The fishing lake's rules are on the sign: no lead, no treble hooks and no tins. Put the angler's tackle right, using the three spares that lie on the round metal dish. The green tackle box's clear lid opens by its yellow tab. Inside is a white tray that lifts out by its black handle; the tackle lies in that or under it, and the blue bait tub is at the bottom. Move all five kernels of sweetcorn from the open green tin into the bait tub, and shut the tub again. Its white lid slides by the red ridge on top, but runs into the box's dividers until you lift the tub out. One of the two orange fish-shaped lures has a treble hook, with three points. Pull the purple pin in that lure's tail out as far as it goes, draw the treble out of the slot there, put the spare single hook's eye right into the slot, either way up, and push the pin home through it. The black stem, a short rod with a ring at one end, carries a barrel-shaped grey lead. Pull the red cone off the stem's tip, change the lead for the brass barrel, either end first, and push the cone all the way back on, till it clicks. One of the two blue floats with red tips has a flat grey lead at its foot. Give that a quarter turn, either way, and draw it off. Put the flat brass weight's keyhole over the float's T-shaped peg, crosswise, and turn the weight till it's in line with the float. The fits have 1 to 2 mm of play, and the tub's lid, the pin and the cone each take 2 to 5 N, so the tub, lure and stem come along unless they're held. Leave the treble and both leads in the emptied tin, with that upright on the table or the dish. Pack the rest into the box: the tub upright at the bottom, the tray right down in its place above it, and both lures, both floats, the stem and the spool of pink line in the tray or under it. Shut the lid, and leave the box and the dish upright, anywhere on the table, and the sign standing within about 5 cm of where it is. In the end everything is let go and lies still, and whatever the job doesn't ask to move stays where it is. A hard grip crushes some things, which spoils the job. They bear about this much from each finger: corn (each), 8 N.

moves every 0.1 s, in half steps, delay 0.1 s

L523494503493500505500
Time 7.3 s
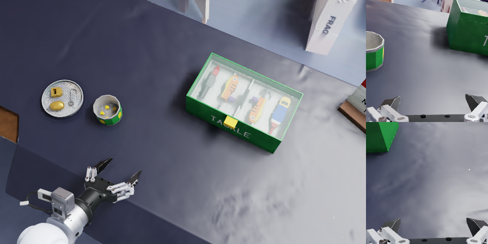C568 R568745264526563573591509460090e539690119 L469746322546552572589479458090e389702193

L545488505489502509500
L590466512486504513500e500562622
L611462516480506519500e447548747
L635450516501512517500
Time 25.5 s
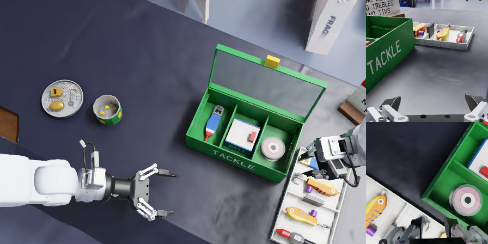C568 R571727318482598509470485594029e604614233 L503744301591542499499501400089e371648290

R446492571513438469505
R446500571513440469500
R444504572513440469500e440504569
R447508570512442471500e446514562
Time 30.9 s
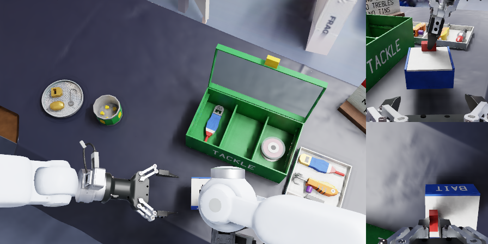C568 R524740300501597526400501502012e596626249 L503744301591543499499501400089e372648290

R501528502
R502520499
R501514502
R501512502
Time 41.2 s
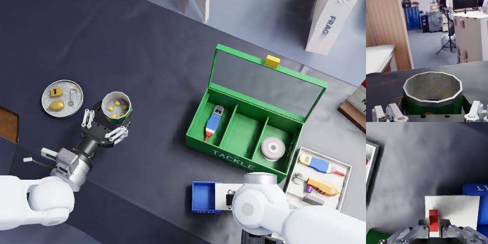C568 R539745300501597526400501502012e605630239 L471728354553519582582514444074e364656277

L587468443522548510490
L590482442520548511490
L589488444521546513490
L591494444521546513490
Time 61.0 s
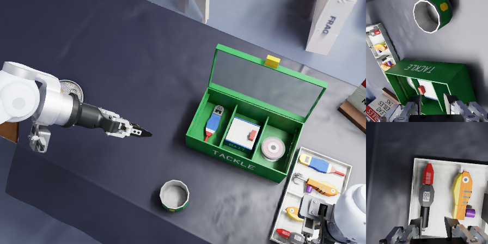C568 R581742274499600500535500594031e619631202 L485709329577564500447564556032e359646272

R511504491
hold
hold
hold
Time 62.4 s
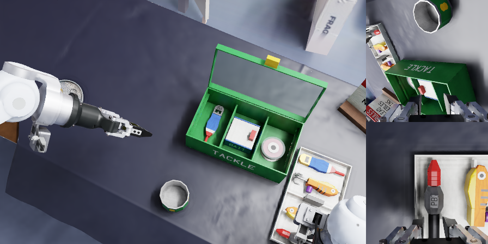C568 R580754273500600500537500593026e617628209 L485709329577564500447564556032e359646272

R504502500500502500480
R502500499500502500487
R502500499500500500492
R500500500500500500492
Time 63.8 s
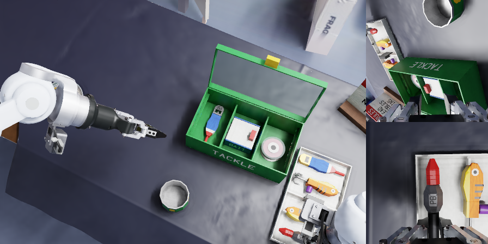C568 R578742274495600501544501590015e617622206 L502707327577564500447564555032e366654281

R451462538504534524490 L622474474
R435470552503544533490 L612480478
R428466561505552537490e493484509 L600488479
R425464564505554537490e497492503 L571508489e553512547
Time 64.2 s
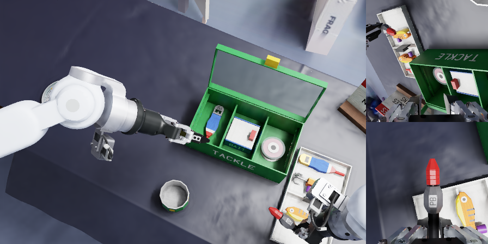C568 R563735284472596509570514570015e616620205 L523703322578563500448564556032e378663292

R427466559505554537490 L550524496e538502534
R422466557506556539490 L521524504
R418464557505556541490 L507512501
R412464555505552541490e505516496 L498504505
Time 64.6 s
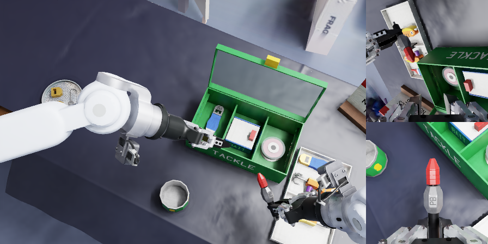C568 R550729295455586525585532542015e617623204 L528706322577563500448564556032e383664297

R415464556507552541490e501510502 L499502503
R416468549504552540490 L499502503e498478505
R417470544504550540490 Le497474508
R432474535502538530490 L494504502
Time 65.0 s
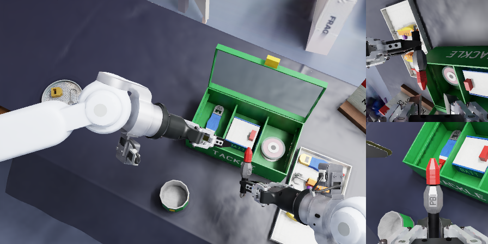C568 R533721308447568551581558507015e618628204 L528706322577563500448564556032e383662297

R445480524500526522490
R469486513503512512490e502522506
R485496500e503516497
hold
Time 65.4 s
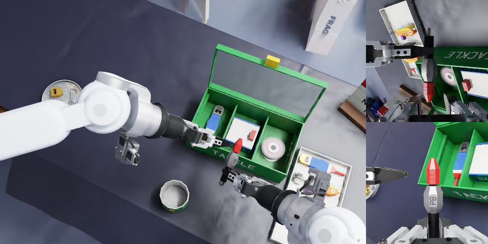C568 R528720310446564555577564500015e618631206 L528706322577564500447564556032e383661297

R496496502
R497494503
R499496503
R498498501
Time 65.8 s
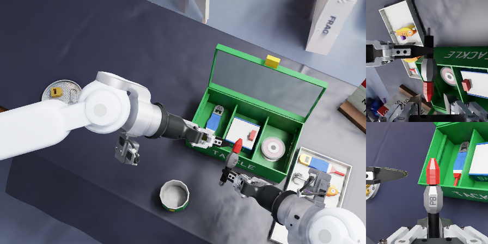C568 R528719311446564556577564501015e618632205 L528706322577564500447564556032e383661298

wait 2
L518508497504502500500
L534516492507504501500
L537524491
L532526497
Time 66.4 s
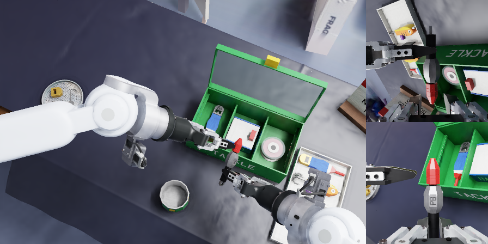C568 R528719311446563556577564501015e618632205 L533708321577564501448562559032e386662300

L522524500e519498514
L516520497e514492512
L509510501
L508506499
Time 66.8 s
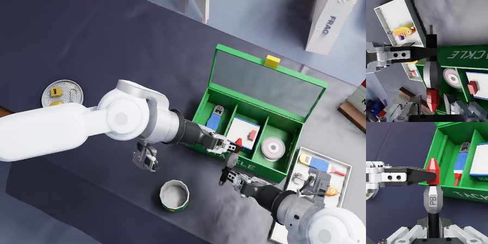C568 R527719311446563556577564501015e618632205 L536712321577564500448562559032e389663302

L504502500502500499476
L503502501502500499476
L501502497500500500484
L501504497500500500491
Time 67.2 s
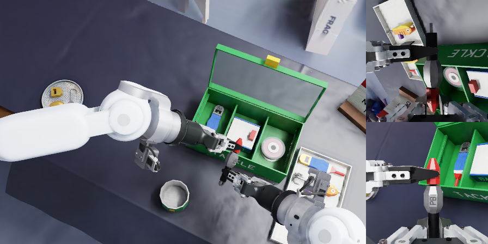C568 R527719311446563556577564501015e618632205 L537712322577564501448562559017e390663302

L501504497500500500491
L498504496498500501491
L498502496
hold
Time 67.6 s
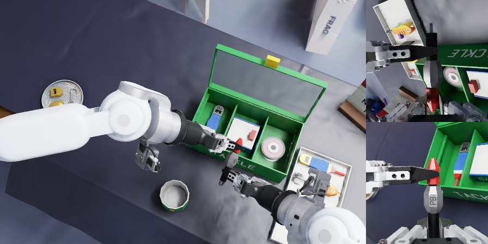C568 R528719310446564556577564501015e618632205 L537712322577564501448562559017e390663302

hold
hold
L504498505
L507494510
L514484527
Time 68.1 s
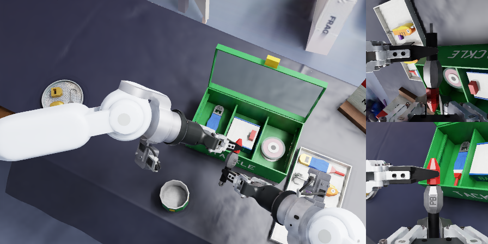C568 R528719311447564556577564501015e618632205 L537712322577564500448562559017e391662303

L518476542
R497498497 L509478546503498503490e519474518
R495500493 L497484545503498507490e512464517
L463514525502498519490
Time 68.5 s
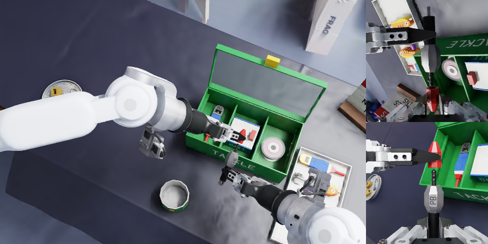C568 R527719310446563556576564501015e618632205 L538710328575566500446560559017e393660305

R503502501 L435536515502498530490
R503502501 L407552507501498539490
L396556505501498543490
L390560503500498546490e495454504
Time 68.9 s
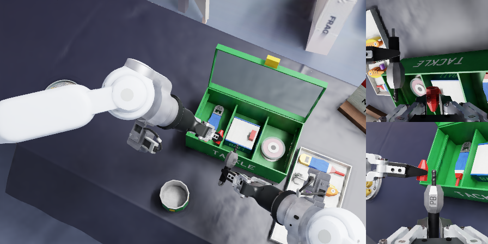C568 R527719310446563556577564501015e618632205 L520721329554584500431544558017e393654306

L390562503501500548490e504454509
L388562507502500549490
L390562508501498548490
L398560506501498543490
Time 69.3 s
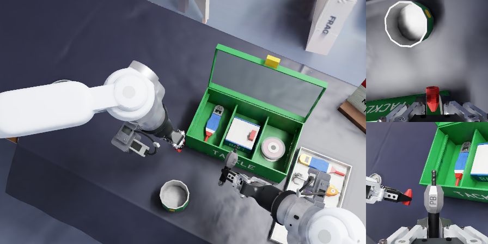C568 R527719310446563556577564501015e618632205 L497735329522598500420518558017e394648308

L402558505500500541490
L434562504499500529490
L465564509503498516490
L484558504501498506490
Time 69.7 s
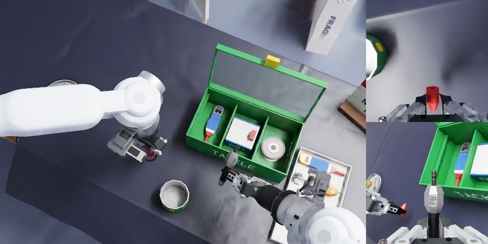C568 R527719311446563556577564501015e618632205 L483749329501600500418500558017e398647310

L496546500
L500528504e511492506
L501520502e512482508
L499510509
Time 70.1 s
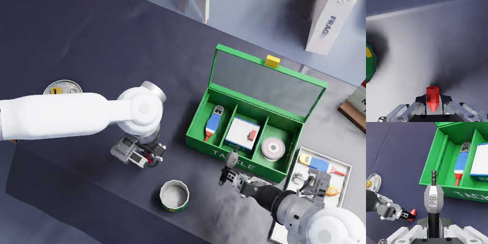C568 R527719311446563556577564501015e618632205 L482755328500600499419501558017e399648311

L499506509
L501502508
L501502506e505488502
L499502507e505488502
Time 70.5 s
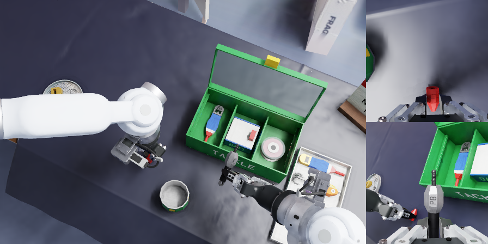C568 R527719311446563556577564501015e618632205 L483755329501600499419501558017e400647311

L498502505
L498502505
L498502505
L498502505
L498502505
L498502505503498501514
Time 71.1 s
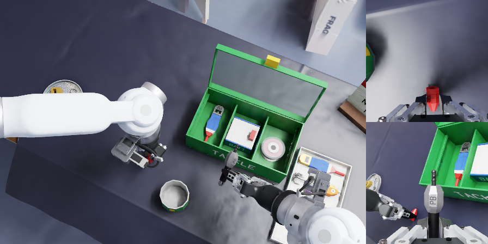C568 R527719311446563556577564501015e618632205 L483755329501600500418501558018e401646311

L498502505503498501514
L497502503500500500511
L501500502
hold
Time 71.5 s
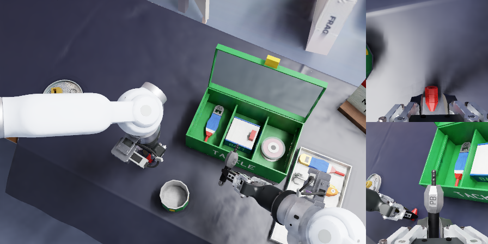C568 R527719311446563556577564501015e618632205 L483756329500600500419501558028e401646311

hold
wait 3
L499484503
L499468503
L509442505503498497500
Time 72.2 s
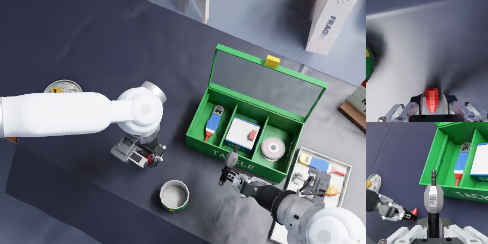C568 R527719311446563556577564501015e618632205 L482752328500600499418501558029e399643311

L514428503503498492500e484454494
L543418495504500474500e462460482
L564418486504500459500
L576416474503500451500
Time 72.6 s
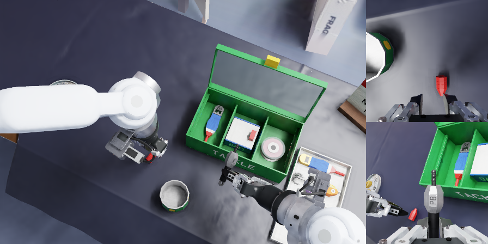C568 R527719311446563556577564501015e618632205 L492737326521598500420517557029e392639306

L584410473503502446500
L585408470503502446508
L583410469501500447508
L581412470502500449506
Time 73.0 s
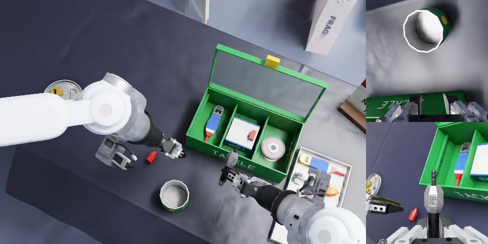C568 R527719311446563556577564501015e618632205 L507721320552585501431542558035e382641300

L577414471502500449500
L566432476502502458500
L553454482500500470500
L544486492500500485500
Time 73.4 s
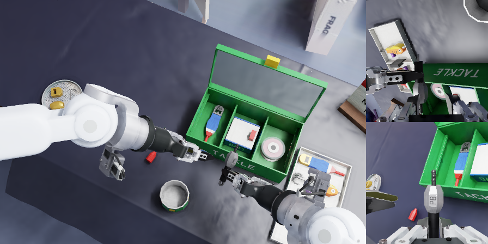C568 R527719311446563556577564501015e618632205 L521708315575566501446560559036e378643297

L538510497502500495500
L523510503
L506506504
L499500507
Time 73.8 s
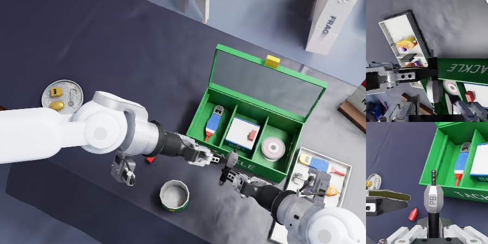C568 R527719311446563556577564501015e618632205 L526709315577564501448561559036e381645299

L500498504
L500498504
L500498504
L500498504
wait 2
L513510505496498500500
L527524506493498499500
L531532502493498499500
L528530499
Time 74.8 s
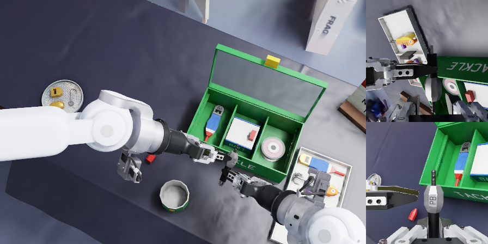C568 R527719311446563556577564501015e618632205 L530712316577563500447564557036e384646301

L523522497
L516516497
L510512498
L507508497
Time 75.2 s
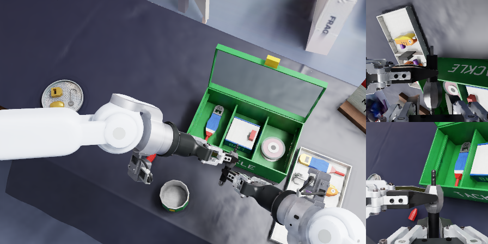C568 R527719311446563556577564501015e618632205 L534715316577563500447564556036e387648304

L503506497500502500477
L501504497500502500477
L501504497498500501484
L501504497498500501488
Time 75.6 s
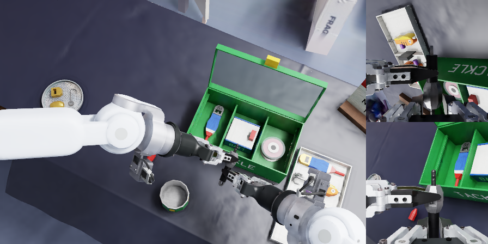C568 R527719311446563556577564501015e618632205 L534716316577563500448564556026e388648304

L501504497500500500488
L499502498500500500488
hold
hold
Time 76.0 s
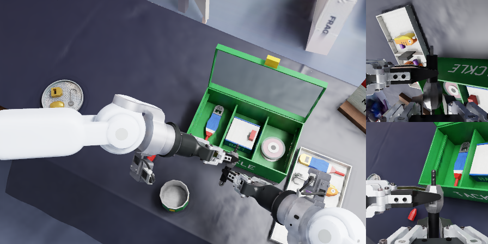C568 R528719311446564556577564501014e618632205 L534716316577563500448564556026e388648304

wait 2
L502498504
L505494511
L513486529
L520476546
L526466565
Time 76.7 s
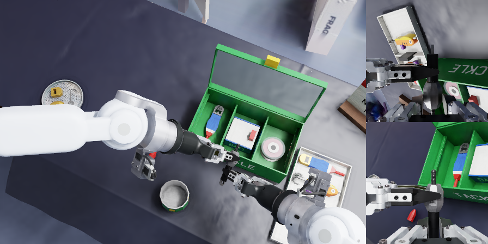C568 R528719311447563556577564500015e618632205 L536714320577564498448564556026e391647306

R497500497 L529460573
R497500497 L525458568503498501490
L518458558
L492450523502496510490
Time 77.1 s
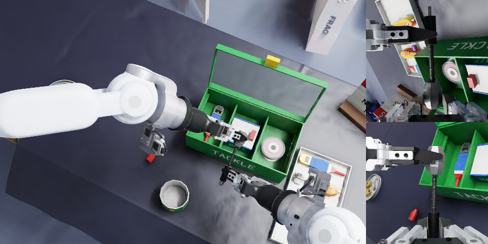C568 R527719311446563556576564501015e618632205 L539709329576565498446563556026e394644308

L467444490502494519490
L443438453500494526490
L421444436499494533490
L409466424500494537490
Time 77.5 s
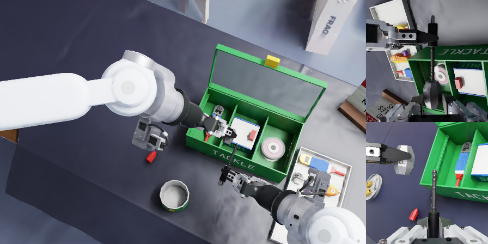C568 R527719311446563556577564501015e618632205 L527701322560580500431552550026e393636307

L406488423501494539490
L414532426499494539490
L426560438499494539490e520498511
L441592449496494541490e549514529
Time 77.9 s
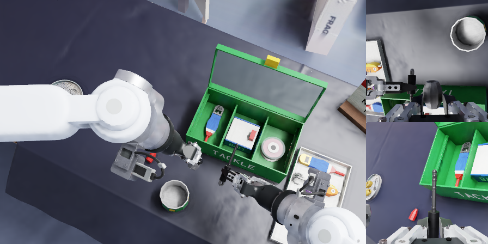C568 R527719311446563556577564501015e618632205 L507707308534594503416529546026e394631307

L459608459495492539490
L467614468495492539490
L470612476497492538490
L485588489499494524490
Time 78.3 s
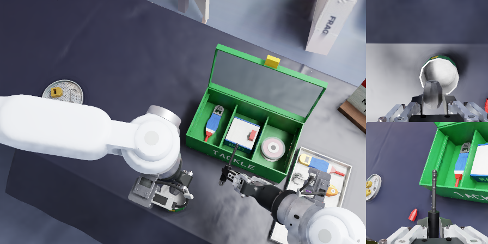C568 R527719311446563556577564501015e618632205 L499729301506600501409505540026e405634313

L494568496498498512490
L501534502e518498506
L503510501e510490502
L505494507
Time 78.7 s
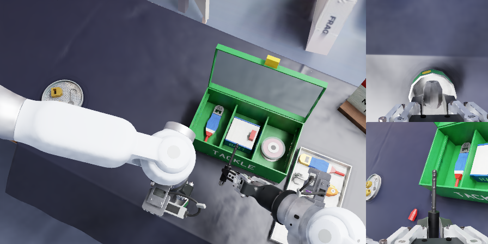C568 R527719311446563556577564501015e618632205 L498738300500600499408500540026e413636316

L505494507
L505496507
L504496505
L504496505
L503498503
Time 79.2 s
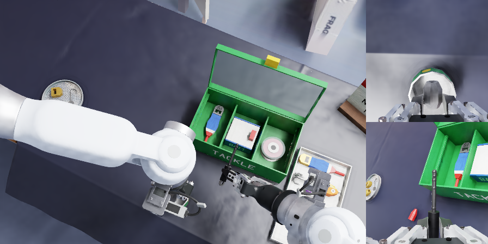C568 R527719311446563556577564501015e618632205 L498738300500600500408500540026e413636316

hold
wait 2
L498516501
L496532500
L491546495
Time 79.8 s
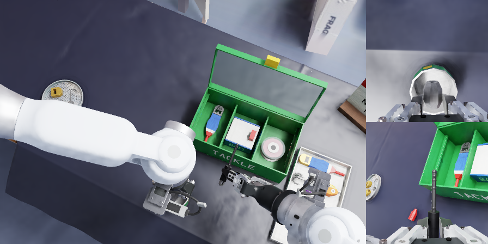C568 R527719311446563556577564501015e618632205 L499740301502600501408501540026e413637316

L493548494
L494546496
L494546496e512512503
L496540495e512510502
